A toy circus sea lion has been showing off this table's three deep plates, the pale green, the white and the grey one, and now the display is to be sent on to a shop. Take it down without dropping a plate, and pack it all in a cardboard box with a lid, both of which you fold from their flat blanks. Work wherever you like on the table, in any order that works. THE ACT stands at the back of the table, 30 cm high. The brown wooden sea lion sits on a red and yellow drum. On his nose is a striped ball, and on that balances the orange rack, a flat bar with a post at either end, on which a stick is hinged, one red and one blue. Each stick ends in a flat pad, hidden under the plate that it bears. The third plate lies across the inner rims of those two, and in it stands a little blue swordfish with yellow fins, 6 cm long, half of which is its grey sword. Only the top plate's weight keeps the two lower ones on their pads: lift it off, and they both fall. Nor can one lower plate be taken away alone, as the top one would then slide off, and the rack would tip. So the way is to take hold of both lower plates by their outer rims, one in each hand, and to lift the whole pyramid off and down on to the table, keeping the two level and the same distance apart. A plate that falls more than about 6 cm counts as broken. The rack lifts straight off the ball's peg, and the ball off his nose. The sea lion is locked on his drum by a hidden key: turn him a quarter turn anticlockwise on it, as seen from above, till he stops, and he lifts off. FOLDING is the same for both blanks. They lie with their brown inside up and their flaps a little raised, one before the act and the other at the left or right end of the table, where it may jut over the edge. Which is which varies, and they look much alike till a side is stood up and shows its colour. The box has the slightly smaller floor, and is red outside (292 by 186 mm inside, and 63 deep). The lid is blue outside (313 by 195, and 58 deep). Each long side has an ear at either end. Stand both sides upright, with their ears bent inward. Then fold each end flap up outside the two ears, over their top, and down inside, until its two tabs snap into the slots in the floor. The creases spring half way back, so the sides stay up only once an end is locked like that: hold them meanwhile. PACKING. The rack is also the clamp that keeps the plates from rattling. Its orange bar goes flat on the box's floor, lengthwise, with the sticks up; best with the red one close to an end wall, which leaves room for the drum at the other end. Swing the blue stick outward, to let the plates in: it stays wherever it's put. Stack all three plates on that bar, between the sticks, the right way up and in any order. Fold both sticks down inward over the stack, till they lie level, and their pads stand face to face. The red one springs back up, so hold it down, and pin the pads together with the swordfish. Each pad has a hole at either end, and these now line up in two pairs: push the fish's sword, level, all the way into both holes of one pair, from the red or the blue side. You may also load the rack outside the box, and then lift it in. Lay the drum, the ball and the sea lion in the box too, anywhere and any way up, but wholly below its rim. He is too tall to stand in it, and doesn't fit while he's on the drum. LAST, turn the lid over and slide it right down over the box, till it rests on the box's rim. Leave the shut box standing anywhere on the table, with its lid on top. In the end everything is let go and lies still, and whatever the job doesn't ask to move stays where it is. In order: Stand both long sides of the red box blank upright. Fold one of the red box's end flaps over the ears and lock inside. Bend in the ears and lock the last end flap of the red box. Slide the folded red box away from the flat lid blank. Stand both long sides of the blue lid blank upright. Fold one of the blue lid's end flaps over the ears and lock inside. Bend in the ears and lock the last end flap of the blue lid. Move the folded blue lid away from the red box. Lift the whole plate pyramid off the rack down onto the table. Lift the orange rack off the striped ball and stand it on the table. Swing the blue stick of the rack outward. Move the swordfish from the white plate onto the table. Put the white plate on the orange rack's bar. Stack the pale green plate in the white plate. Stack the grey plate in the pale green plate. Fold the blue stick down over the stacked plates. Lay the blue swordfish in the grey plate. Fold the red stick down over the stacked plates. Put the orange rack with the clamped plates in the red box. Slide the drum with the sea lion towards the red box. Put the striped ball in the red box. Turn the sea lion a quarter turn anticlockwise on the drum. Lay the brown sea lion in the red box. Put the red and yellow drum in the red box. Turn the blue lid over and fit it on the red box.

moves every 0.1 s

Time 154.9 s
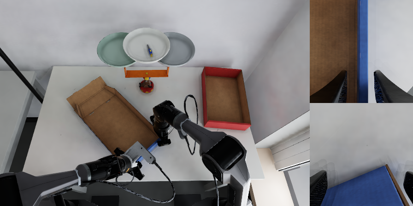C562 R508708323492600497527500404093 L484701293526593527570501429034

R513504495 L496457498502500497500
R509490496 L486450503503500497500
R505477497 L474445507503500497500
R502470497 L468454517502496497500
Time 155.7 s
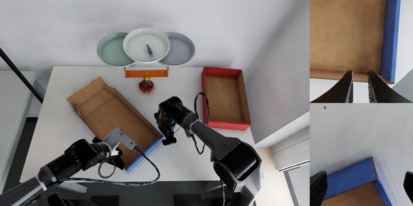C562 R511696321490600498528501404093 L469681297524593527575499434020

R501477499502500501500 L478491541502485499480
R500481500502500501500 L479494543501484499500
R500486500502500501500 L479496545501483499500
R499490500502500501500 L480496545501484499500
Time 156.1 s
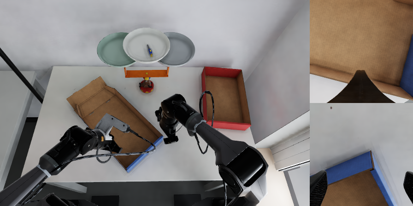C562 R512689321489599501528505404093 L461681310518594530587499450000

R493495493503496499460 L480496546501484499500
R486499486504492497460 L479495547501483499500
R482503481504489495461 L478495545501483499500
R479504479504487494480 L477495545501483500500
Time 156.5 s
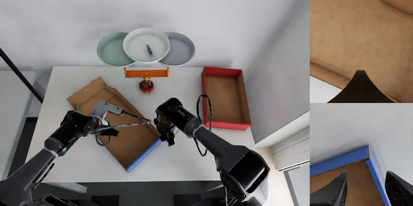C562 R508687317491599505535508407044 L455681322512595530594499465000

R479504480505487494493 L476494546501482500500
R480503482505487495500 L476493544501482500500
R477502479506485495500 L481493532503487500500
R475502479506485495500 L488492519504493499500
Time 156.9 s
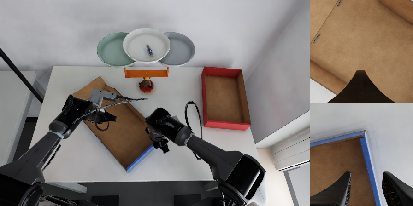C562 R503687311495600508547510412040 L450682331507596528598499479000

R479503483506487495500 L492492511504496499500
R481503487505489496500 L494490510504497499500
R483503489505490497500 L494490509504498499500
R484503491504491497500 L494491509504498499500
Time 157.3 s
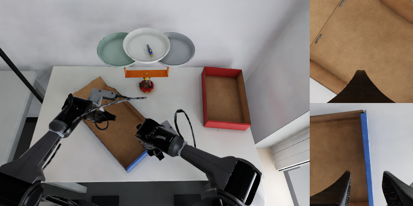C562 R497687304497599513560512421040 L449682332506596528598499481000

R485504493504492497500 L494491509505498499500
R486504495504493498500 L495491509505498499500
R489506496503494497500 L495491509505498499500
R492509499502495497500 L495491509505498499500
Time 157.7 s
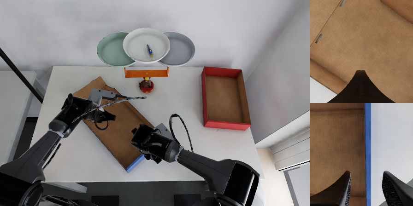C562 R494686302498599516564514425040 L449682332506596528598499481000

R493512500502495496500 L495491509505498499500
R494514501502495495500 L495491509505498499500
R495513501502495495500 L495491509505498499500
R495510502501496497500 L495491509505498499500
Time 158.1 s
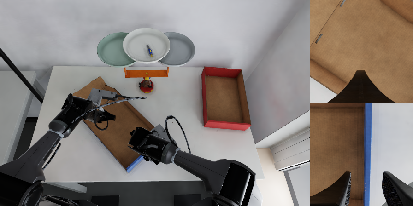C562 R494689301500599516567512427040 L449682332506596528598499481000

R495508502501497498500 L495491509505498499500
R495506502501497498500 L496491508504499499500
R495506502501497498500 L498492507504499499500
R495506502501497498500 L500493505503500500500
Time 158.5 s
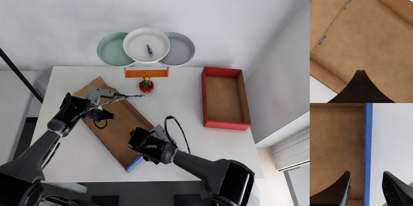C562 R494689301501599516567512427040 L448682333506595529598499483000

R496506502501497498500 L501495503
R496506502501497498500 L501495503
R496506502501497498500 L500495503
R496506502501497498500 L500495503
R496506502501497498500 L500496502
R497504502 L500496502
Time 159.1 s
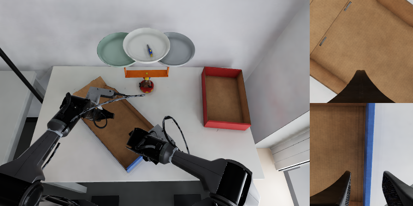C562 R493690301502599516569511428040 L448681334506595530598499482000

R498502501 L500496502
L500496502
L500496502
L500496502
L500496502
L500497502
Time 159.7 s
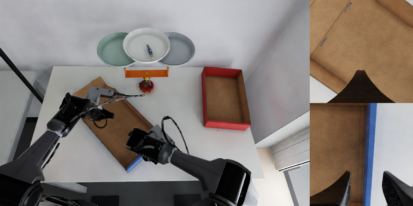C562 R493690301502599517570511429040 L448681334506595530598500482000

L500498501
L500498501
L500498501
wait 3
R502513499499501498500
R504526497498502496500
R507535498497502493500
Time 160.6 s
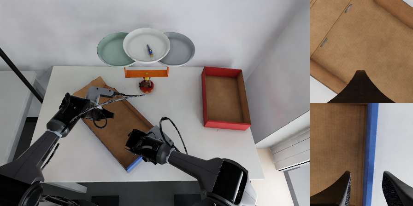C562 R493695301504599516570509429040 L448680334506595531598500482000

R510539499496503492500
R510531500496503493500
R509523500497502494500
R507513500498502496460
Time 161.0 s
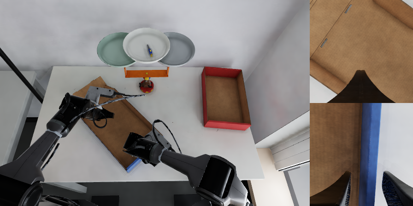C562 R494704301510599514570503429040 L448680334506595531598500482000

R507506500499502498460
R506502499499502499475
R506501499499502499492
R507501499499502499492
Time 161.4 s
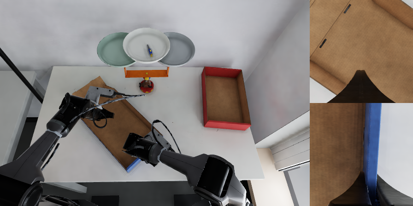C562 R494705301511599513570502429009 L448680334506595531598500482000

R507501499499502499492
R505492500 L496504508500495500500
R504483501 L491508516499491500500
R519486504499496498492 L487511522498487500500
R534490506500489499492 L485514523497486500500
